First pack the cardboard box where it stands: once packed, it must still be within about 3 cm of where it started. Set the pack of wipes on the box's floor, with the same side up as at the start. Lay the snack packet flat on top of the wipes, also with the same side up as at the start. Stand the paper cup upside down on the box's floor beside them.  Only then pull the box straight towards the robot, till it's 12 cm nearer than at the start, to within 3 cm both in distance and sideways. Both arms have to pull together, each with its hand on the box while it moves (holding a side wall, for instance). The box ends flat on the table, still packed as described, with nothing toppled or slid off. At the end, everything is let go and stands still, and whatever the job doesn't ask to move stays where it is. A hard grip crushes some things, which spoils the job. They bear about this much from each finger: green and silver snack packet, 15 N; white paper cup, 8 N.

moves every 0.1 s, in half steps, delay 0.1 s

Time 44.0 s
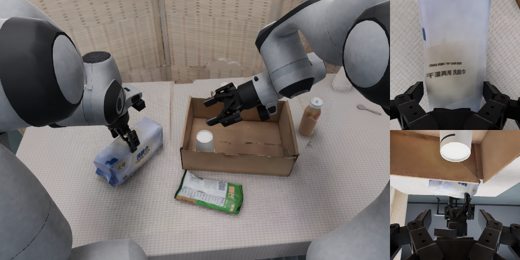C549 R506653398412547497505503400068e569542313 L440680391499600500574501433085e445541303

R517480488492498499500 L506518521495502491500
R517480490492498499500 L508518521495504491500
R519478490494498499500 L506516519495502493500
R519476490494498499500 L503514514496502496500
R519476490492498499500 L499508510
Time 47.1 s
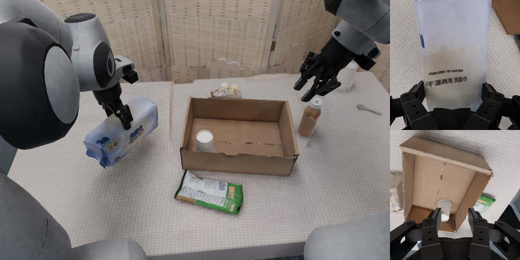C549 R579634398459591492520501402040e578536294 L441652396503600498573496431076e448537293

R594472525504492474500 L629398518498536500490
R550482521503494486500 L664452527496544500490
R520492518501496492500 L680484533494548499490
R502498516 L679496539492550499490
R497500516 L670500546492552499490
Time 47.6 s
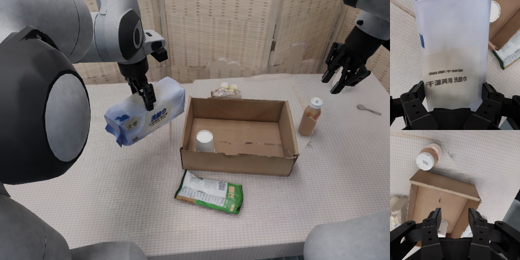C549 R592631399470595493521500402040e579536293 L464642399502600499555498416076e452536289

R494500518 L662498553494552501490
R494500518 L656496555495552506490
R492500517 L656494555495552508490
R493502515 L658492555495552508490
R495506514 L660492555495552506490
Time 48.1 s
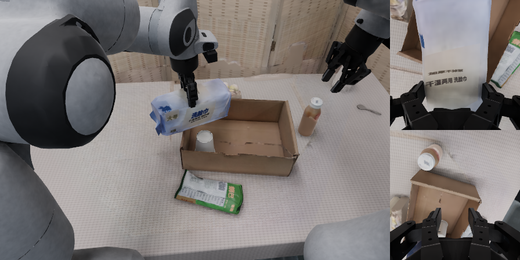C549 R592630400470595494522500402040e579536293 L496646407503600497525496403075e455541303

R497508510 L661492557497552506490
R499506506 L649492556497550508490
R502504502 L640492553497546508490
L610488546497536508490
L587484540499528508490
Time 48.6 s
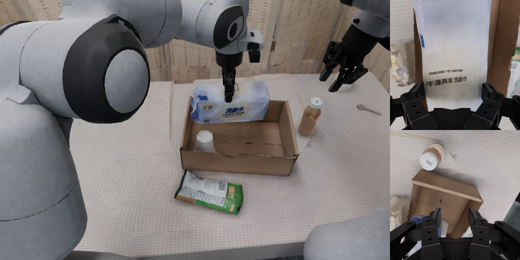C549 R591631402470595492523499403040e579536296 L528649415503600495491496401075e462551320

R500496498 L547478531499516508490
R500496496 L520472520501510508490
R500496496 L503468512501506510490
R500498496 L495464508501504510490
R500498496 L496464504501502510490
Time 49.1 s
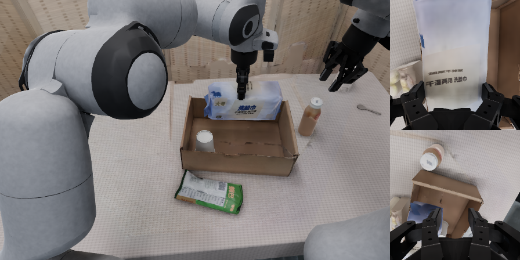C549 R591631402470595492523499403040e579536296 L535651418503600494485495401075e466557327

R500498496 L498466502501502510490
R500498496 L500472500501502508490
R500498496 L502482496
R500498496 L500492496
R500498496 L498500496
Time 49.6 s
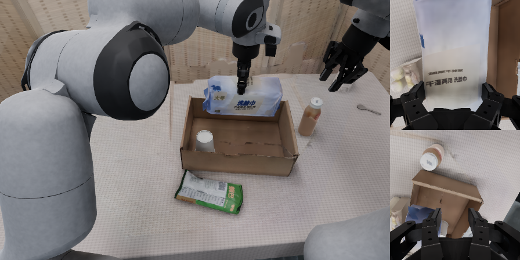C549 R591631402470595492523499403040e579536296 L534646419499600495482495402075e467557326

R500498496 L496504498
R500498496 L496504500
R500498496 L496504500
L498504500
L498504500
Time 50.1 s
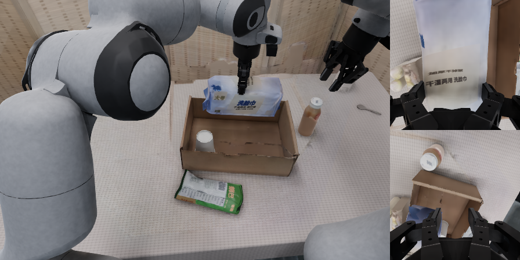C549 R592631402470595493523499403040e579536295 L534646419498600495483495402075e467557326

L498504500
hold
hold
hold
hold
hold
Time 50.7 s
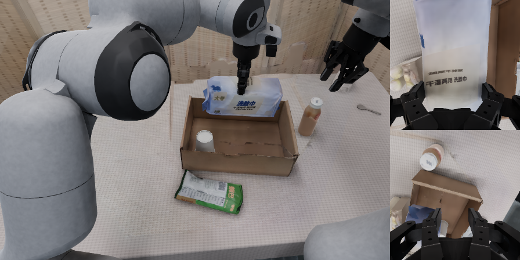C549 R591631401470595492523499403040e579536295 L534647419498600495484495401075e467558327

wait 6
L500524498
L500548498
L500576496
L500594498
L502604498
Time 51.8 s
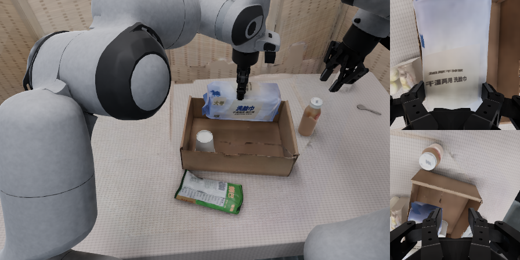C549 R591631401470595492523499403040e579536295 L534655418498600495483495402075e467559328

L502578500
L504572502
L504562504
L506558505
L506554505
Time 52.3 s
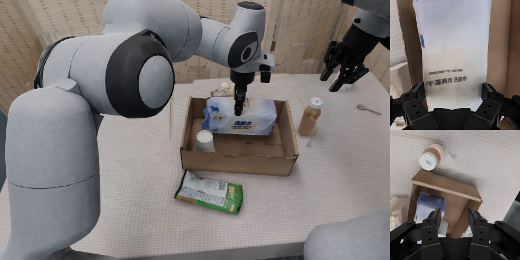C549 R591631401470595493523499403040e579536295 L533669417498600494483494402075e467562331

L506546505
L506530505
L504524504
L503520506
L503520506
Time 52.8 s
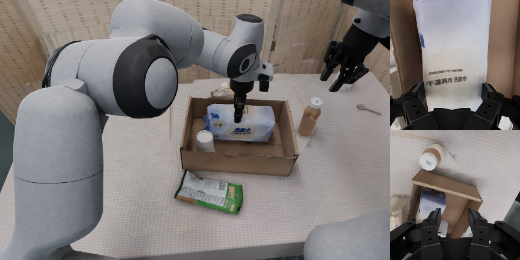C549 R591631401470595493523500403040e579536295 L534676417498600494483494402075e468565334

L504522504
L504524504
L504524504
L504522504
L504516504
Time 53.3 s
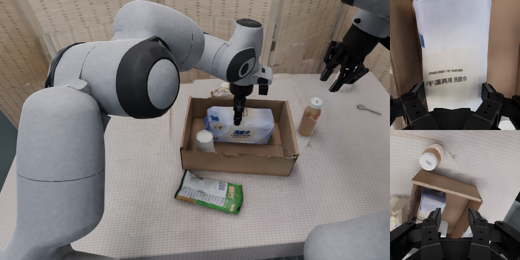C549 R591631401470595493523500403040e579536295 L534680417498600494483494402075e469567334

L504510504
L504506504
L504506504
L504506504
L502504502
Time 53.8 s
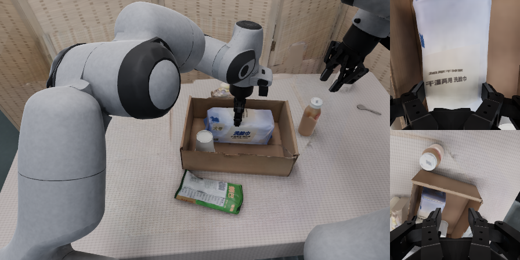C549 R591631401470595493523500403040e579536295 L534681418498600495483495402075e469567335

L502504502
L500504502
L500504502
L500504502
L500504502
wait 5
L500504502500500500514
L500504502500500500510
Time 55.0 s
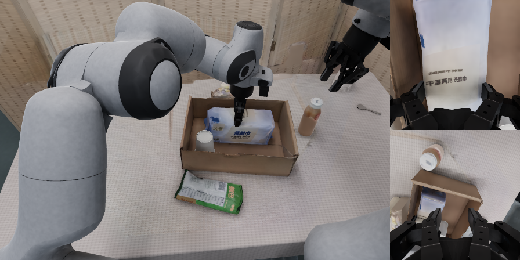C549 R591631401470595493523500403040e579536295 L534681418498600495484495401075e469567335

L500502502500500500510
hold
hold
L502496500
hold
hold
L502496500
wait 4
L500492500
L500490498
L500462498
L498436498
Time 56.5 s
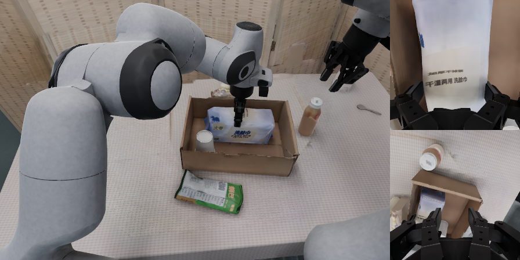C549 R591631401470595493523500403040e579536295 L534681418499600496484495401085e469567335

R482510482500504498500 L487388485500502500500
R463518464500508496500 L475350468
R428536431501518490500 L431370423504506498500
R397544400499528484500 L390406383506508497500
R375550372500534480500 L354462344509510495500
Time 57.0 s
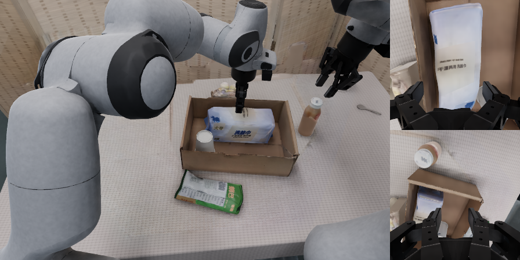C549 R587635398472596494519499402040e577536291 L533664419499600500483500401085e467560328

R369550355500536476500 L332502322511512495500
R373552350502538474500 L323520313513512495500
R381552352502540474500 L321524311514510497500
R387554357502540474500 L324518315516510498500
R390554361504540474500 L326514319518508500500
